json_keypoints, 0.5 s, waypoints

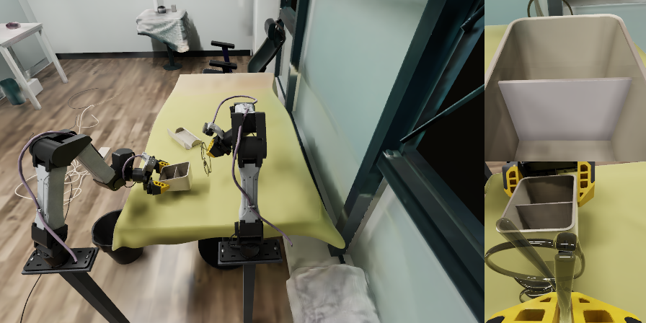R 335 -173 176, -6 81 -59, 100 1 -9, 5. L 300 -2 79, -1 -99 -16, -100 2 -2, 85. Camera -443 -264 815, 75 -4 -66, -5 -100 0
{"right": {"points": [342.3, -269.8, 246.4, 322.9, -173.0, 177.0, 347.7, -172.8, 174.9]}, "left": {"points": [301.2, 116.3, 98.5, 246.9, -1.2, 77.9, 352.4, -3.0, 80.3]}}

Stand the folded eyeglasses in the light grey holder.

{"right": {"points": [335.8, -267.7, 264.6, 322.3, -166.8, 200.2, 342.3, -166.4, 199.9]}, "left": {"points": [305.0, 105.5, 55.4, 269.8, -14.1, 34.0, 349.7, -10.6, 32.8]}}
